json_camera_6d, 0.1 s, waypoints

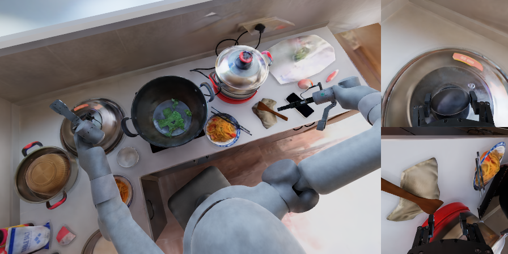R 456 -93 874, -64 22 74, -71 20 -68, 43. L -529 -31 861, -62 -21 76, 57 -78 25, 63. Camera 931, 0 -31 -95
{"right": {"position": [0.456, -0.093, 0.874], "rotation": [0.296, 0.955, -0.030, -0.709, 0.199, -0.677], "gripper": 0.043}, "left": {"position": [-0.529, -0.031, 0.861], "rotation": [-0.538, -0.592, -0.600, 0.574, -0.779, 0.253], "gripper": 0.063}}

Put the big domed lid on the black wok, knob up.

{"right": {"position": [0.456, -0.093, 0.874], "rotation": [0.300, 0.954, -0.023, -0.705, 0.206, -0.678], "gripper": 0.044}, "left": {"position": [-0.519, -0.064, 0.784], "rotation": [-0.537, -0.594, -0.599, 0.573, -0.778, 0.257], "gripper": 0.022}}
